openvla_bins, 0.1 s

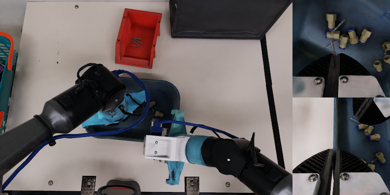R 10 113 614, -59 5 80, 8 -99 13, 3. L -73 57 644, 1 29 96, 92 -39 10, 2. Camera 691, 0 -28 -96

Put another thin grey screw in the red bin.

128 128 128 128 128 128 0 133 108 126 135 132 112 0
